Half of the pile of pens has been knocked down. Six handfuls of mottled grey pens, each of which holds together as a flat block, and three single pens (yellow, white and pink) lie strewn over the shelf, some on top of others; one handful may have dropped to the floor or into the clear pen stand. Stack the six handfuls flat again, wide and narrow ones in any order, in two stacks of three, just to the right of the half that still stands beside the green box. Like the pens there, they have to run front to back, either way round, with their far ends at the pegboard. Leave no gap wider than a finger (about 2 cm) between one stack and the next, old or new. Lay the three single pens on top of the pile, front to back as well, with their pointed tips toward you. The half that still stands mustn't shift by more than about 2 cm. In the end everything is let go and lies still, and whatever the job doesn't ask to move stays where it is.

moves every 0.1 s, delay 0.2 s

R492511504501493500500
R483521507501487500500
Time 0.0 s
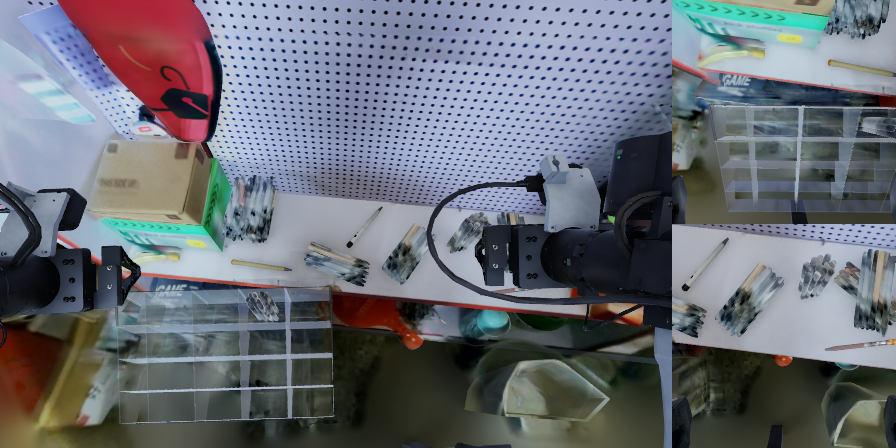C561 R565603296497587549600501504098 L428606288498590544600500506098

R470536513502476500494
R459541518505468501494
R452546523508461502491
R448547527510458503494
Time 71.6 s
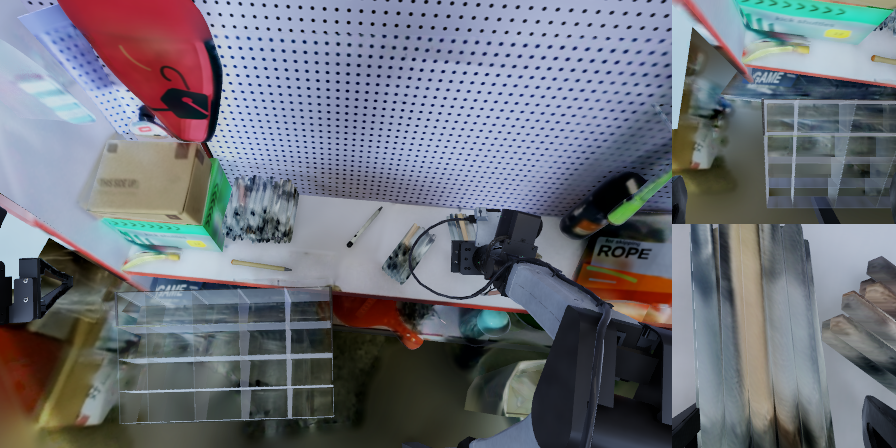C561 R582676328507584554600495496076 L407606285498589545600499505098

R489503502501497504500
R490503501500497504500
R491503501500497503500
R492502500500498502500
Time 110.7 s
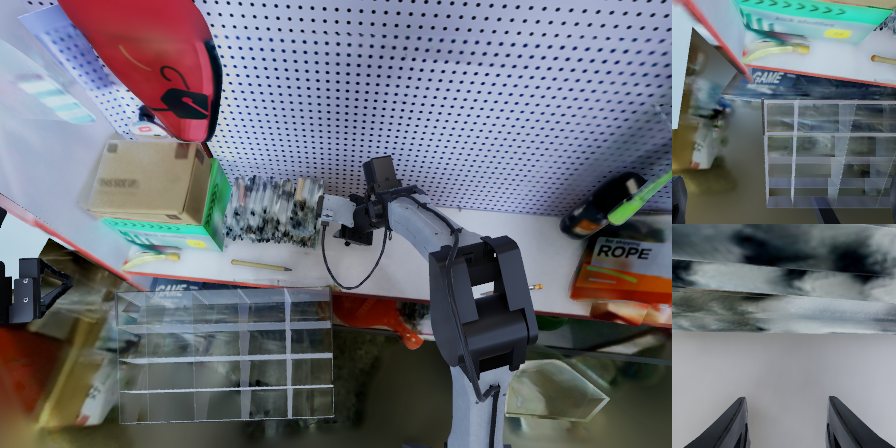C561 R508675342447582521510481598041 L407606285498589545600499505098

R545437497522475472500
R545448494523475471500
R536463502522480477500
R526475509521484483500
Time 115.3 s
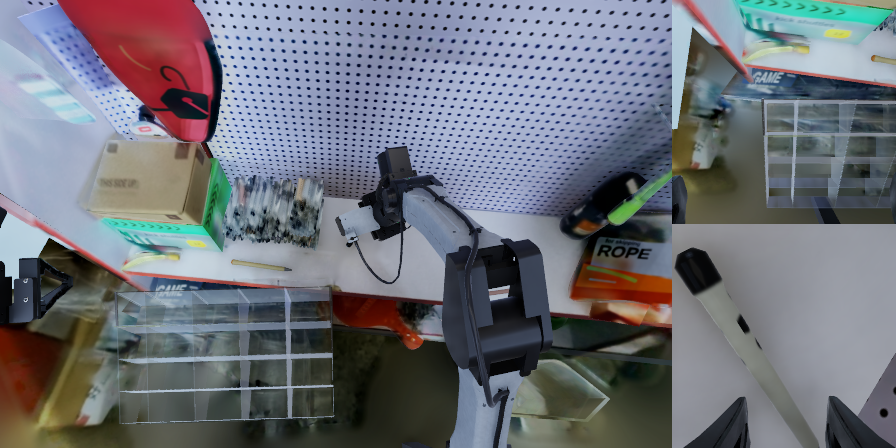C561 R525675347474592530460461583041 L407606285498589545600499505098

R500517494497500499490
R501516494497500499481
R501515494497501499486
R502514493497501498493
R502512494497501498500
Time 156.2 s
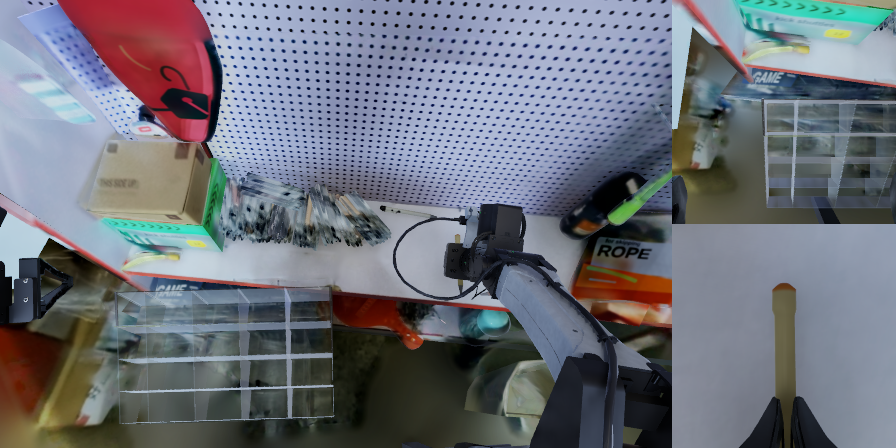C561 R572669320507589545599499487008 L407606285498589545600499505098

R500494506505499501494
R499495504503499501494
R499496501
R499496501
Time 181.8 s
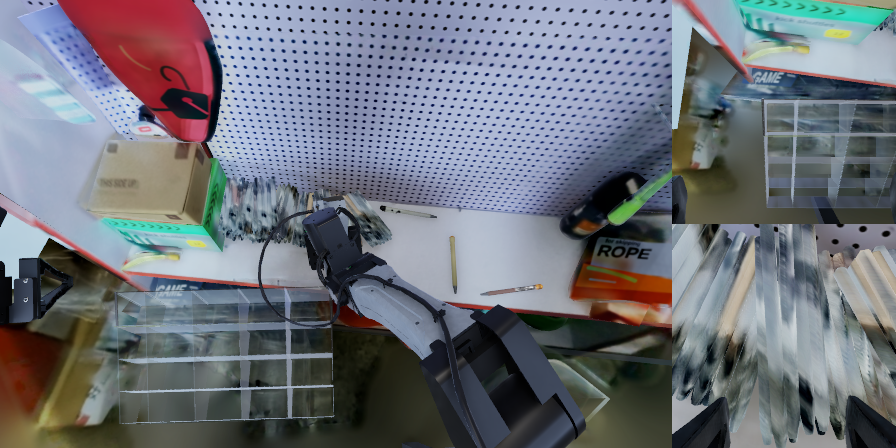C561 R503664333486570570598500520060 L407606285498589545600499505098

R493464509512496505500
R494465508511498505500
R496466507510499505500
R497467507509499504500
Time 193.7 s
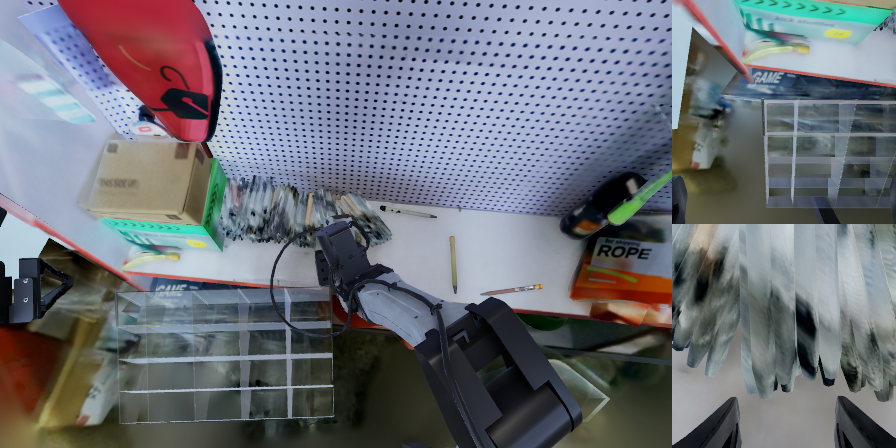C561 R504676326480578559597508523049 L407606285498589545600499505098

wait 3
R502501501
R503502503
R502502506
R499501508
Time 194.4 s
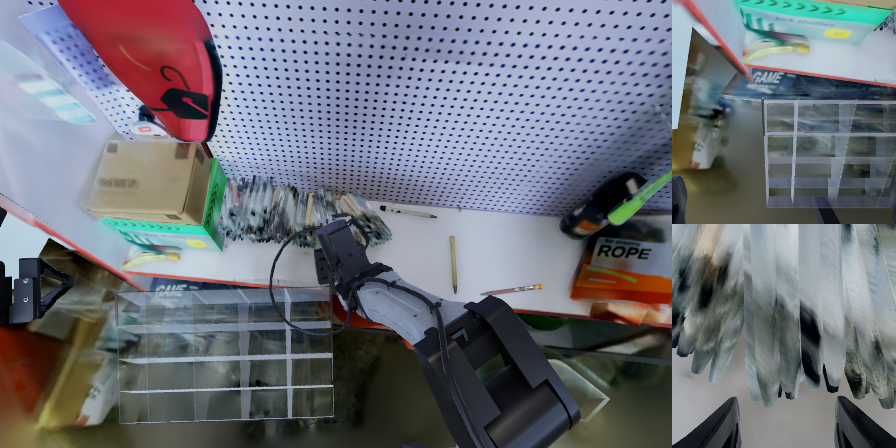C561 R504675327479578559597509523049 L407606285498589545600499505098

R498500509
R499500510
R500501509
R500501507
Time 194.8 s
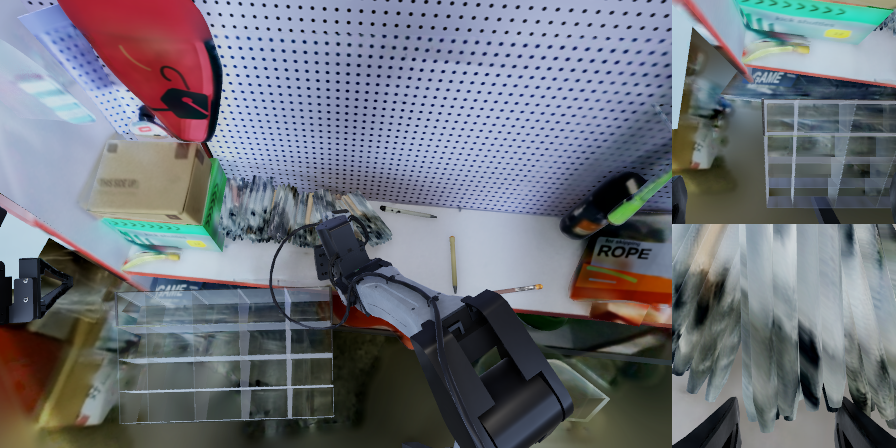C561 R503675330479578559597509523049 L407606285498589545600499505098

R501501504
R502501502
R502501501
R502501501
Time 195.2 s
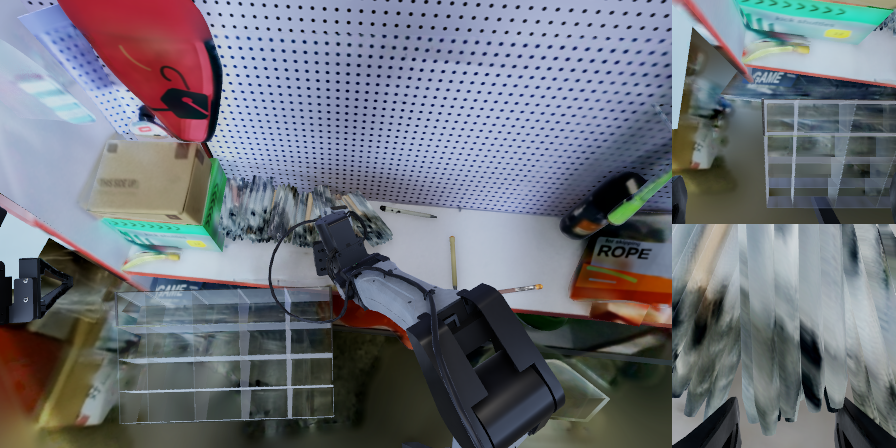C561 R503676331479578559597509523049 L407606285498589545600499505098

R502500501
R502501501
R502500501
R502500500
hold
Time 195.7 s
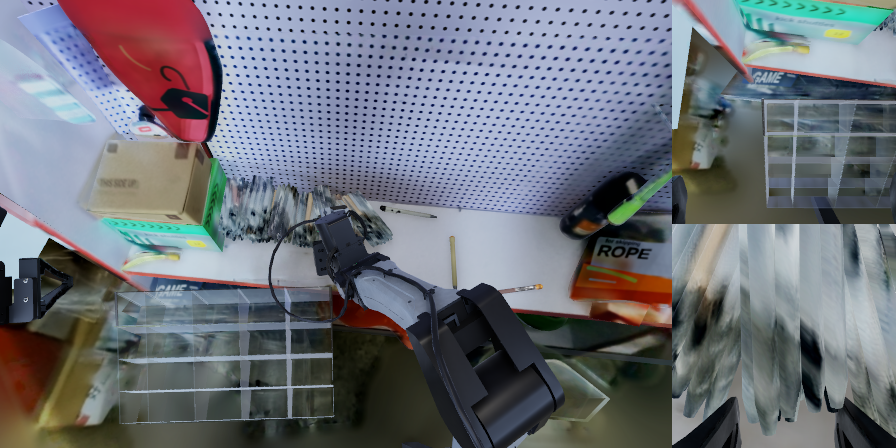C561 R503676332479578559597509524049 L407606285498589545600499505098

hold
R503500499500501500506
R505500499500501500506
R507501499500501500510
R508501499500501500507
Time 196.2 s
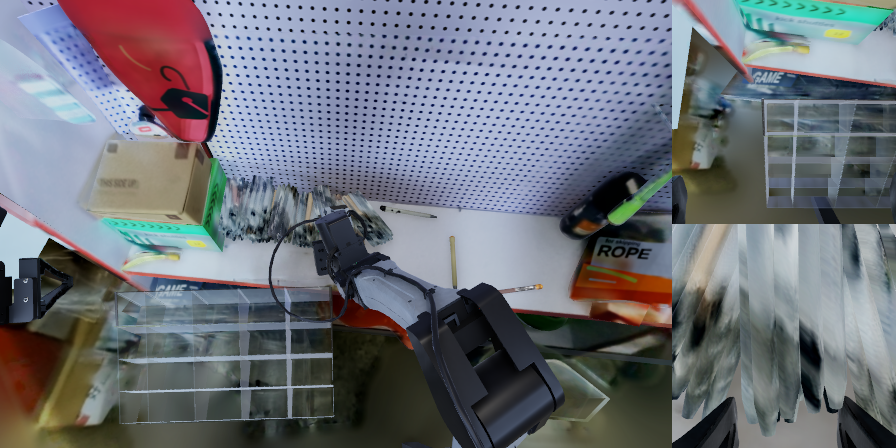C561 R503676332479578559597509524053 L407606285498589545600499505098

R506501498
R504501497
R502501500
R501501504
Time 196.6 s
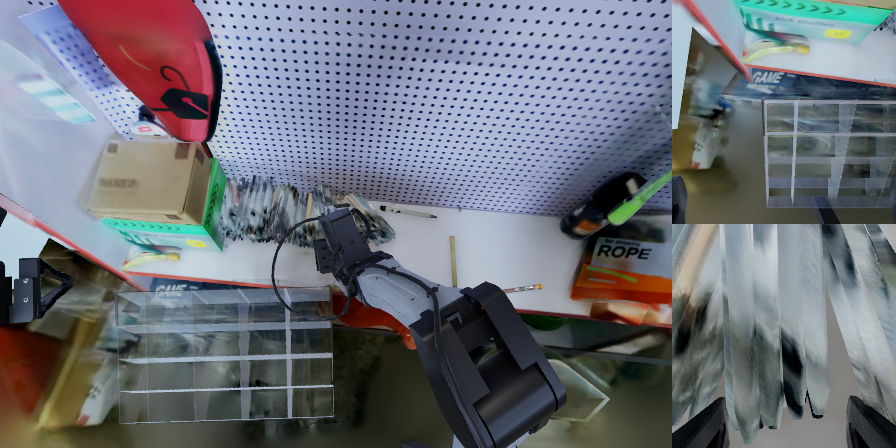C561 R505676333479578559597509523061 L407606285498589545600499505098

R501501507
R500501511
R499501511
R499502510
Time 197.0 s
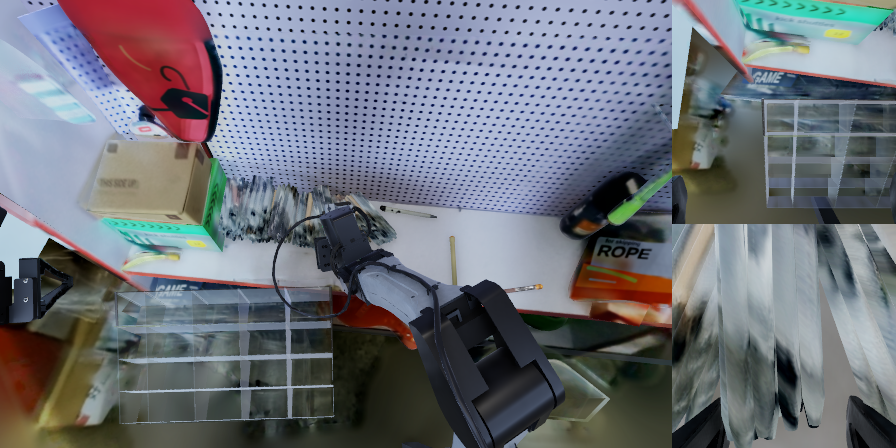C561 R505675334479577560597509523061 L407606285498589545600499505098

R499502507
R500502506
R500502503
R501502501
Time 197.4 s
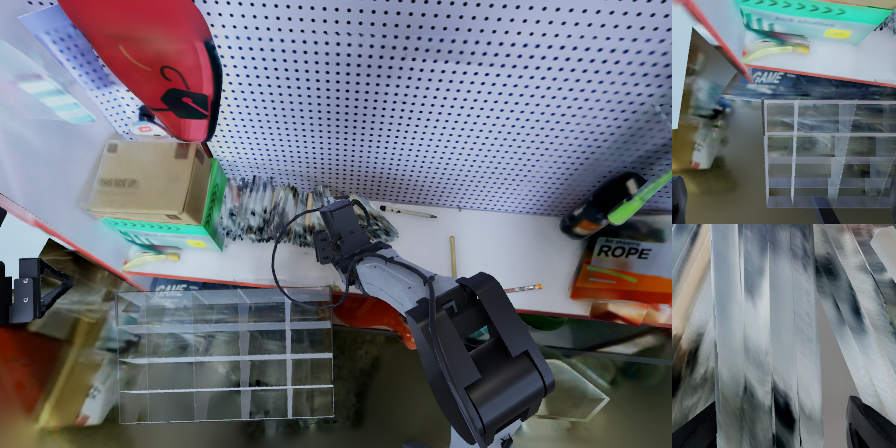C561 R504675338479577560597509523061 L407606285498589545600499505098

R501502500
R501502500
R501502500
R501502500
R501502500
R501502500
R501502500
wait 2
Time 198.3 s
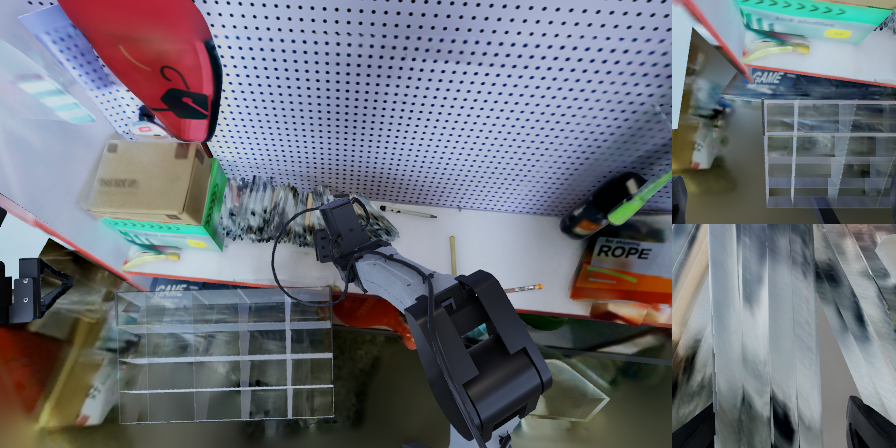C561 R504675338479578559597509523061 L407606285498589545600499505098

hold
R499501499500500500488
R498501499500500500488
R496501498500500500478
R493501497500499500485
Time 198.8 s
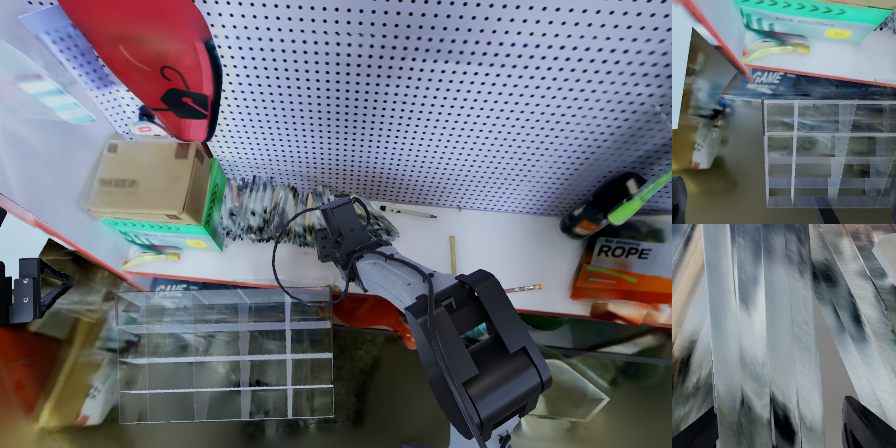C561 R505676339479578560597509522053 L407606285498589545600499505098

R493500497500499500460
R493500497500500500460
R493500497500500500460
R494500497500500500460
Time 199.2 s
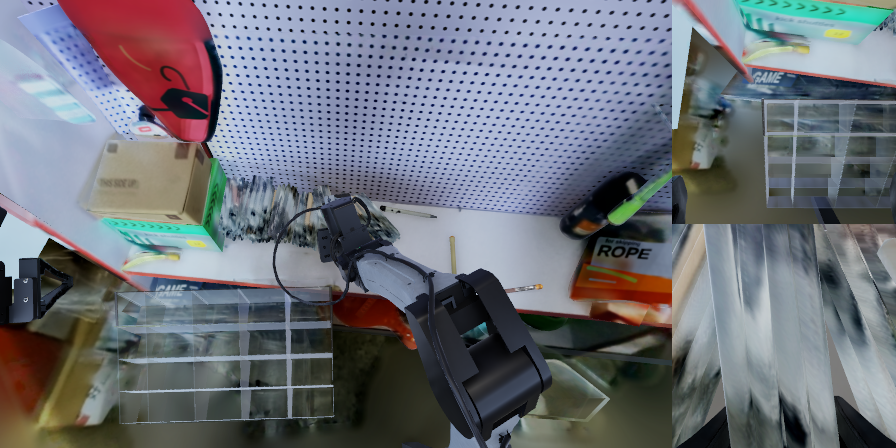C561 R505676339479578559597508523045 L407606285498589545600499505098

R495500498
R496500498
R496500499
R497500499
R498500499
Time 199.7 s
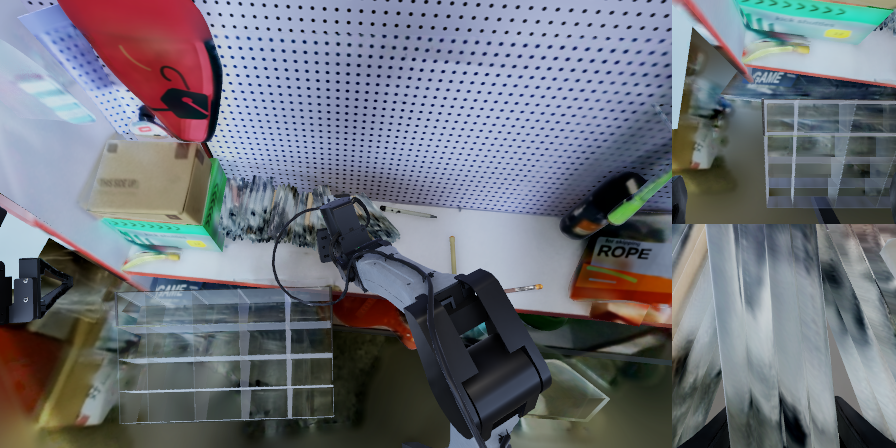C561 R505676339480578560597508523044 L407606285498589545600499505098

R498501499
hold
R499496498
R499491497
R498483494
R498475492499501499490
R496466489497503498490
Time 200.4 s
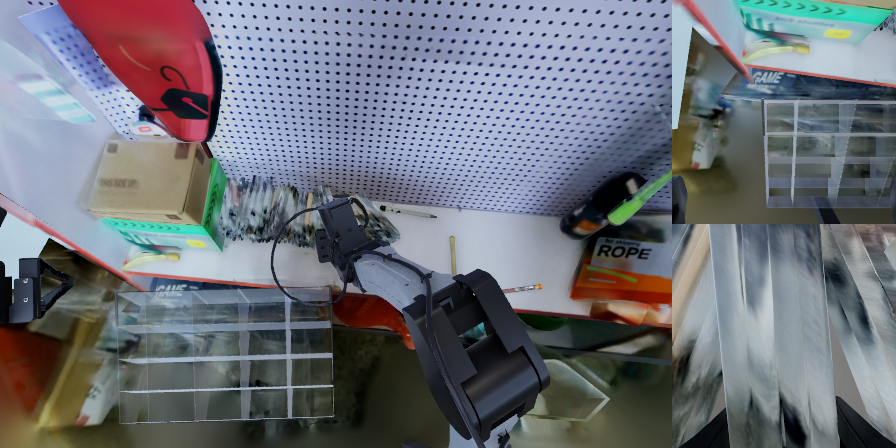C561 R504676339480578560597508522044 L407606285498589545600499505098

R495457488496505497490
R494450490496506497490
R495446492498508497490
R499450493498508497490
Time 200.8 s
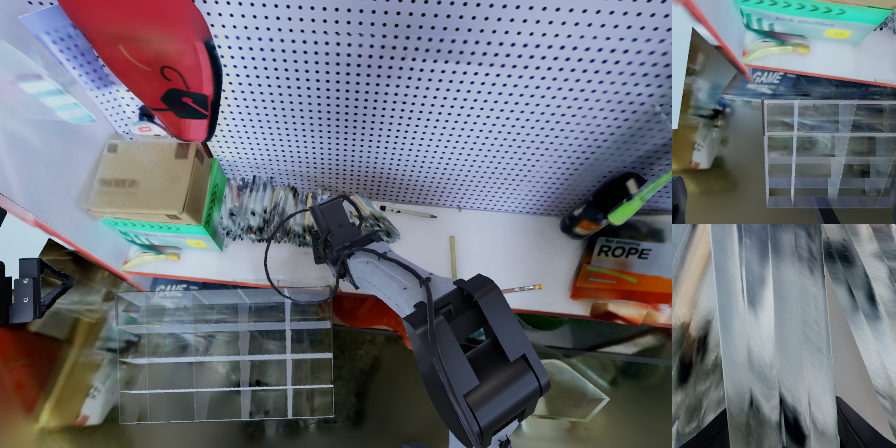C561 R503673335486583554598505519043 L407606285498589545600499505098

R502456492498508497490
R505466493499506498490
R505473495501504500490
R505478497502502501490
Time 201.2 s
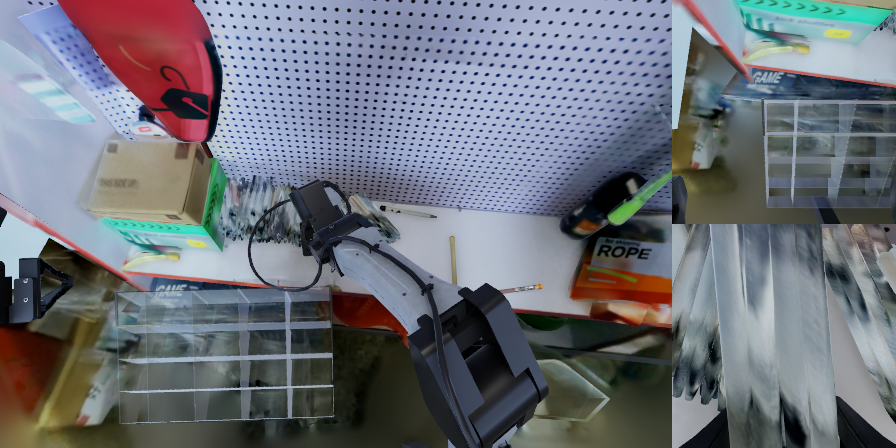C561 R500664334493586551599501512043 L407606285498589545600499505098

R502477500504501502490
R501476503505500502490
R500475504506500503490
R499476504506500503490
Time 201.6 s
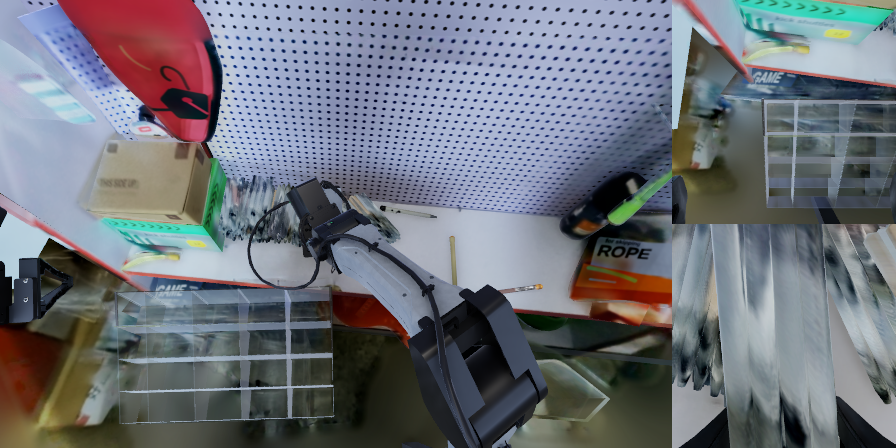C561 R502664332496588548599499510043 L407606285498589545600499505098

R499481504505500502490
R500491503
R500500502
R499503502
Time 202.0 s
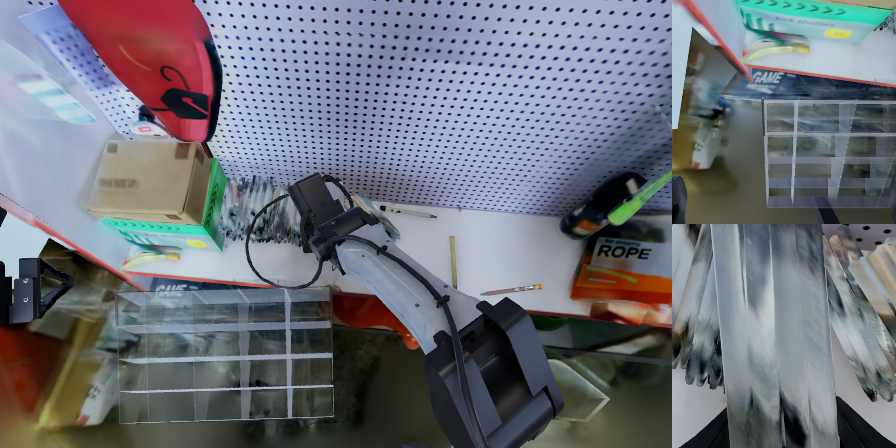C561 R502657332494585552600501510043 L407606285498589545600499505098

R499503502
R499503502
R499503501
R499503501
R500503501
R500503500
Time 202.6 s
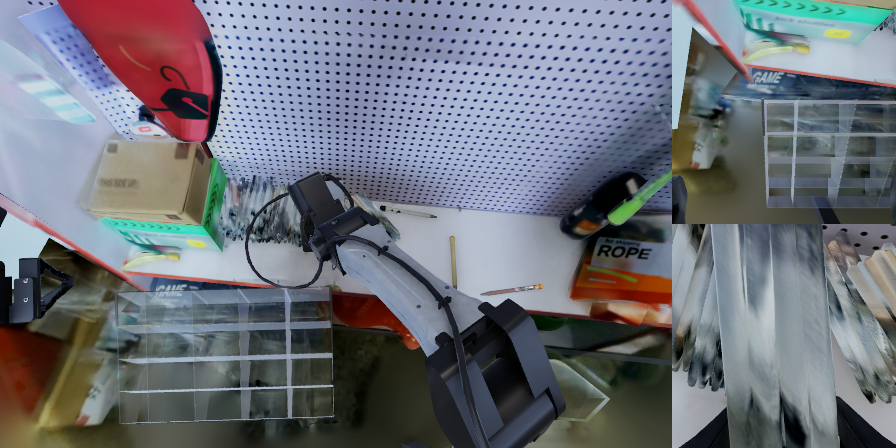C561 R502657333494585553600501510043 L407606285498589545600499505098

R500504500
R500504500
R494503500498502499490
R487503500497504499490
R478502500496507499490
R473502497494509499490
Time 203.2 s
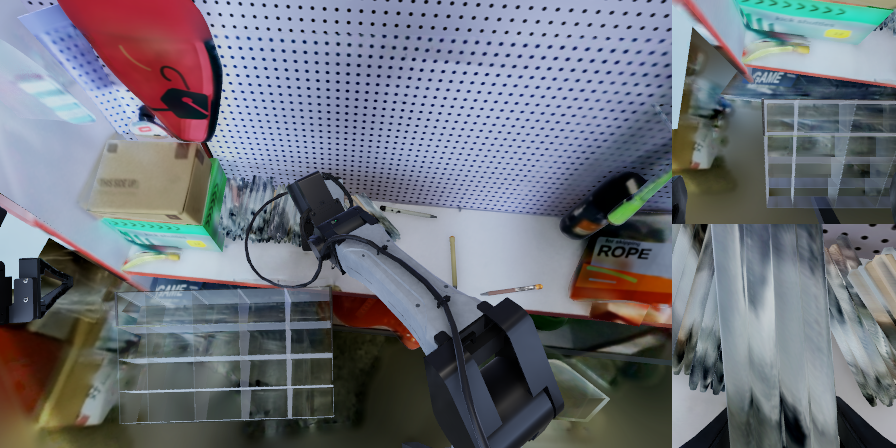C561 R501656334494584553600501509043 L407606285498589545600499505098

R473502494493511498490
R475504493492513497490
R480507491491514497490
R484510491491514496490
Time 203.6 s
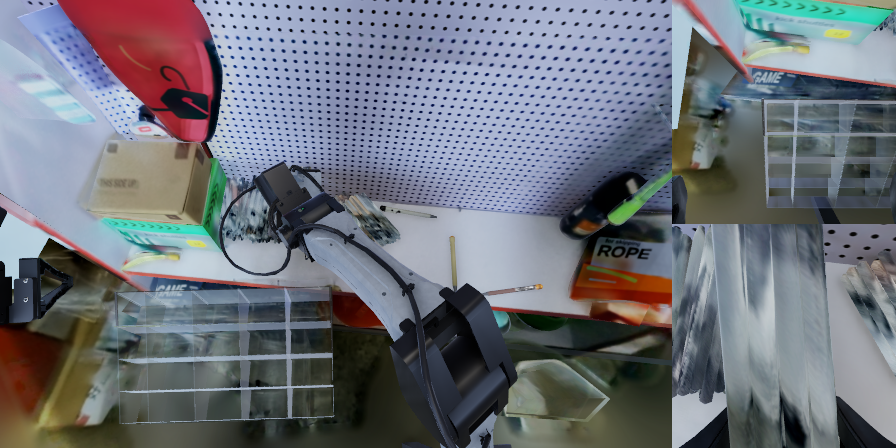C561 R489654336496585553600503504043 L407606285498589545600499505098

R489513490491513496490
R492515490492512495490
R494516490492510495490
R495516491493509495490
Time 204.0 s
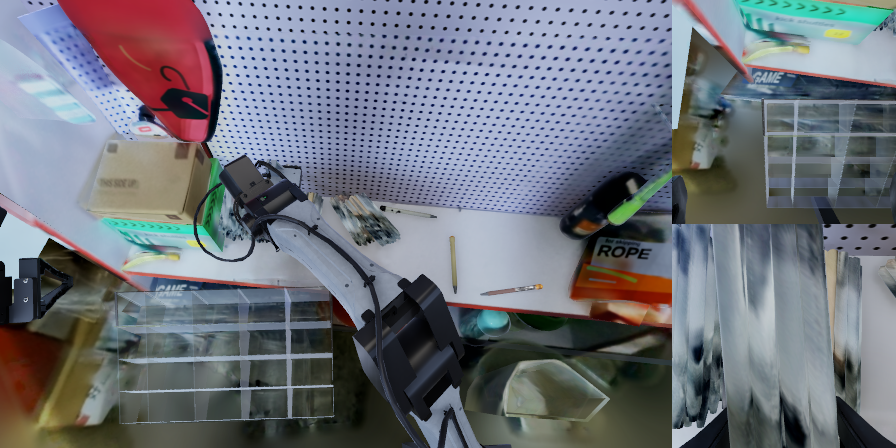C561 R480654338500587550600504493043 L407606285498589545600499505098

R498515491494508496490
R501513491494507495490
R505511491495505495490
R506508492496504496490
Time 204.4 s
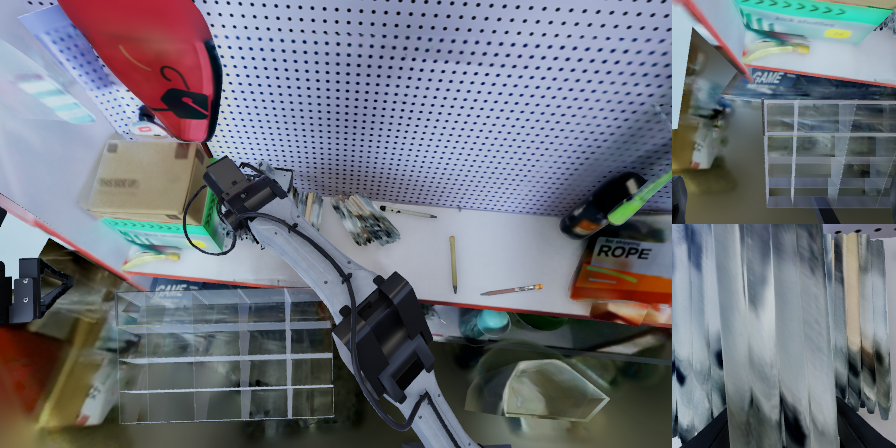C561 R475657338503588547599503487043 L407606285498589545600499505098

R508508490496502495490
R508507491497502496490
R507507492497502496490
R507507492497502496490
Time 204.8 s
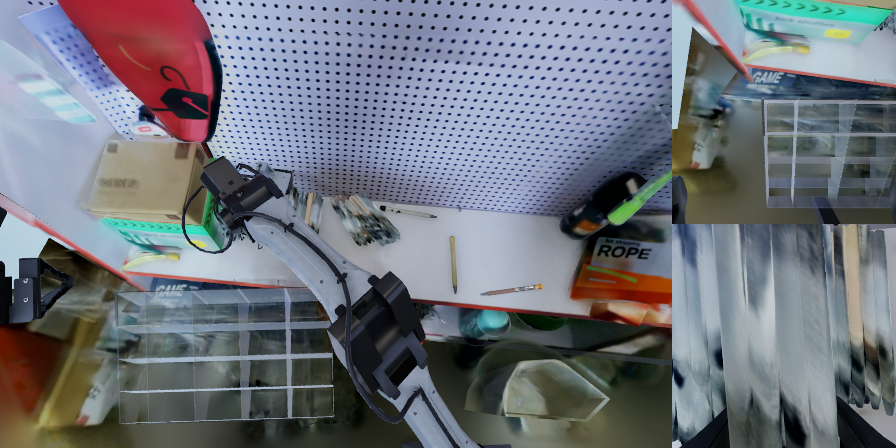C561 R475658338505589545599503484043 L407606285498589545600499505098

R507507492497501496490
R505506494498500497490
R504505496498500497490
R502501498
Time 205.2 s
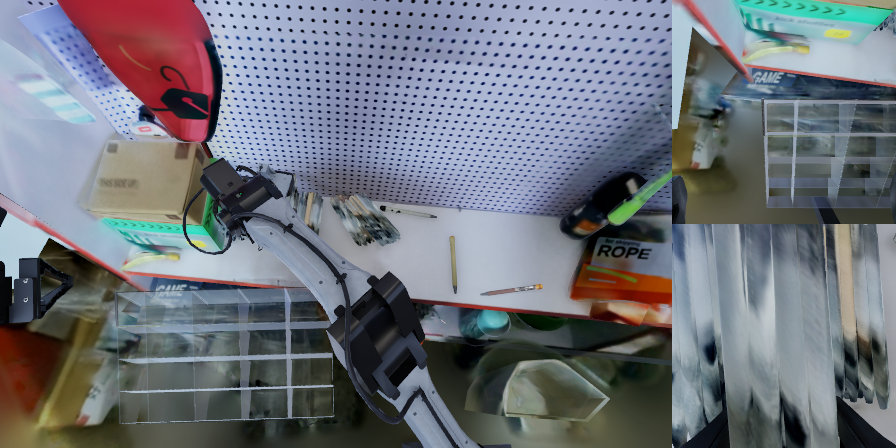C561 R476659336507589544599501483043 L407606285498589545600499505098

hold
R498498502
R497498503
R497498503
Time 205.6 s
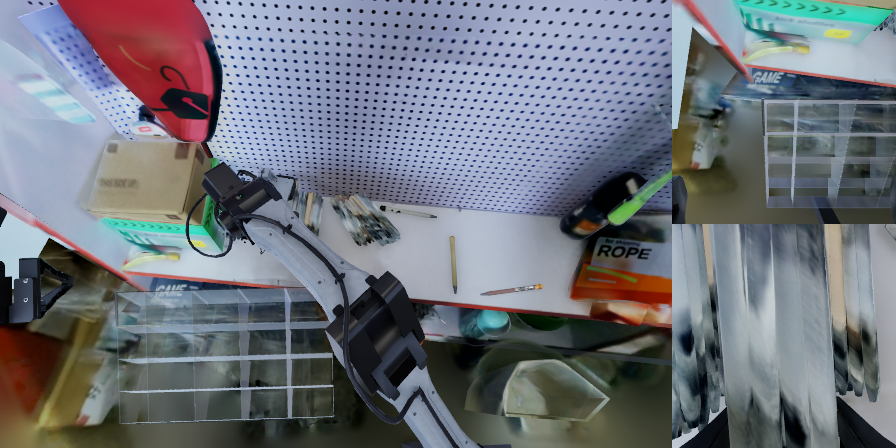C561 R477660335510590542599498483043 L407606285498589545600499505098

R498500502
R499501501
hold
hold
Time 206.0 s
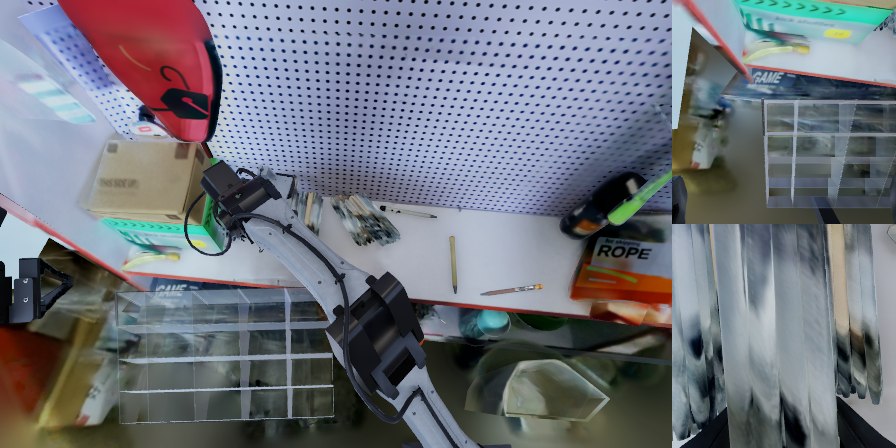C561 R477659336509590543599498483043 L407606285498589545600499505098

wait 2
R498501495
R496503490
R493506485
R492507481499501501490
R493503486
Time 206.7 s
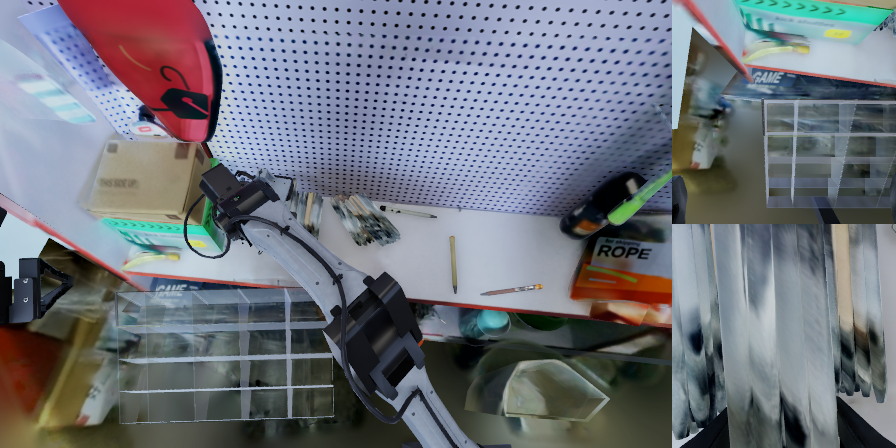C561 R476661334510590542599497483043 L407606285498589545600499505098

R495501492502502503490
R498500496502502504490
R499500496501501504490
R500496496500500504515
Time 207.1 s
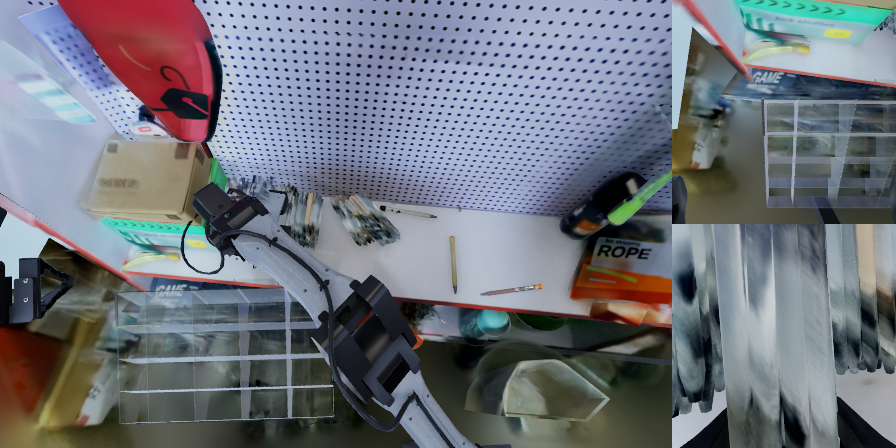C561 R474667330511590542598495483043 L407606285498589545600499505098

R500496496499500503515
R500496496499500503514
R500495496
R501495496
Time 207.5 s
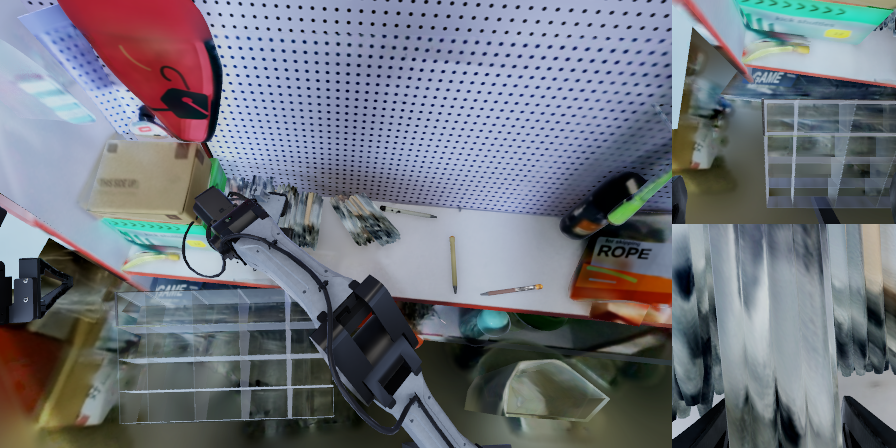C561 R473667330511589543598497483055 L407606285498589545600499505098

R501495495
R500494490
R498491487
R496490481
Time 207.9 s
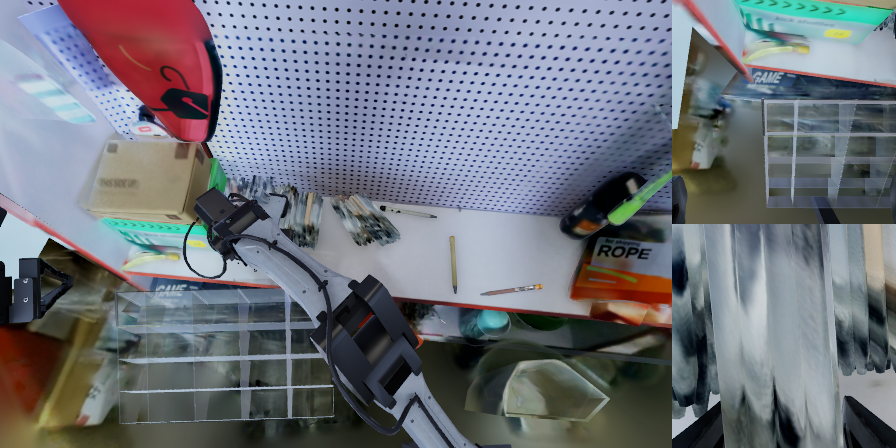C561 R474668330511590543598496483055 L407606285498589545600499505098

R493491476501499502500
R493493477502498502487
R495494481502497501486
R497493488503497501474
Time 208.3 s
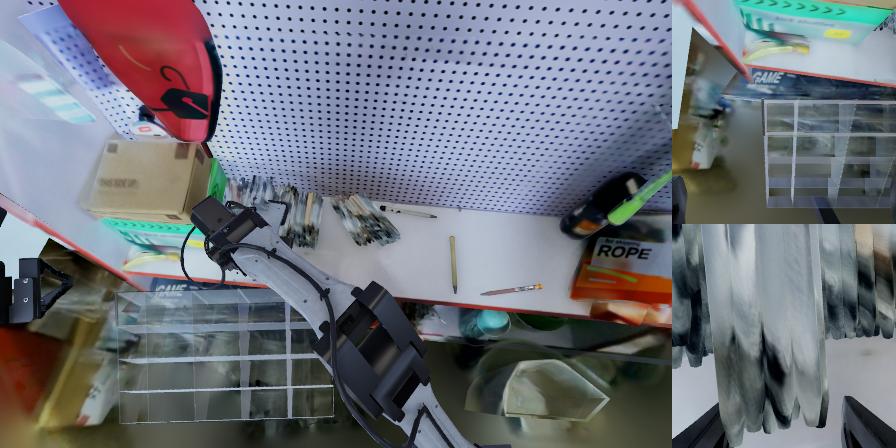C561 R473667324510590542599497483053 L407606285498589545600499505098

R499493493504498501481
R499494497503498501490
R499494499503499501500
R499495502
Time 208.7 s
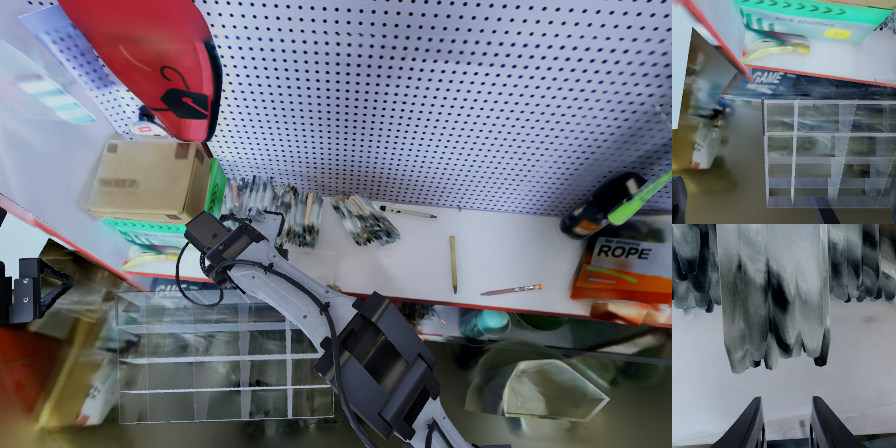C561 R472666318508590543599498486025 L407606285498589545600499505098

R500496501
R500495501
R501496501
R501496501
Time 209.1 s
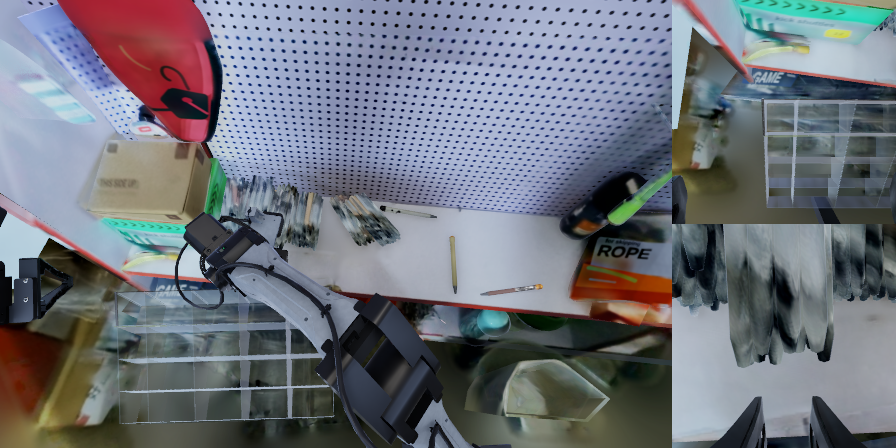C561 R472666318506590544599499487025 L407606285498589545600499505098

R501497501
R501498501
hold
hold
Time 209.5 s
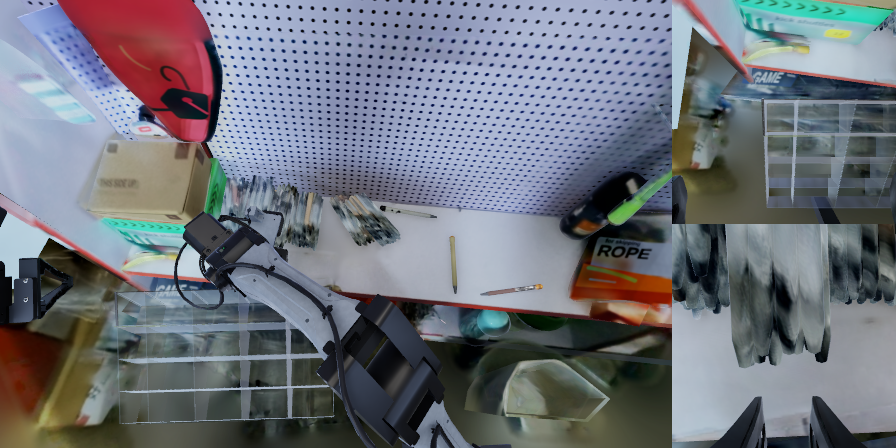C561 R472665318506589545599500487025 L407606285498589545600499505098

hold
R501500504
R501501509
R502500515
R502500521
R502502525
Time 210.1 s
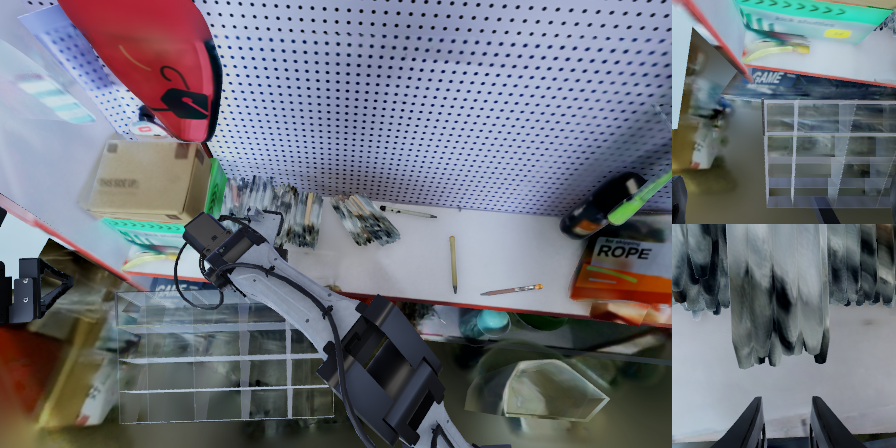C561 R472665319506589545599499487025 L407606285498589545600499505098

R506509526
R507518522496500496500
R507523518495499496500
R505522514495499496500
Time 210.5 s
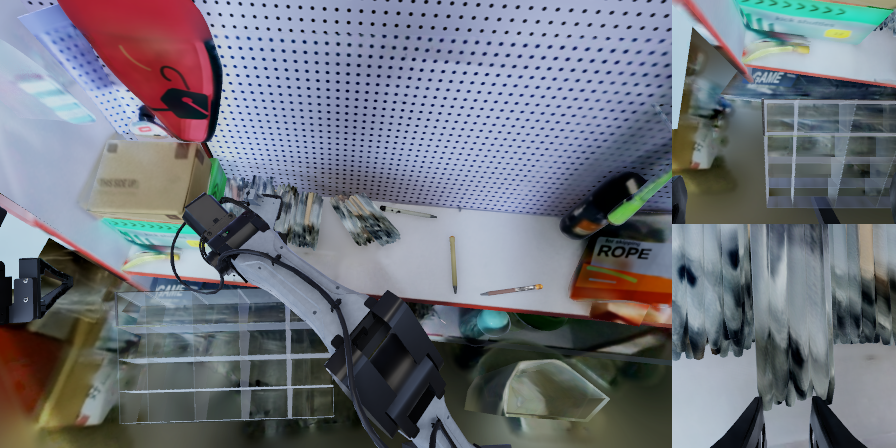C561 R471659326504587549599503487025 L407606285498589545600499505098

R505522513495500497500
R505523510494500497500
R505523505494500497500
R504523502494500497500
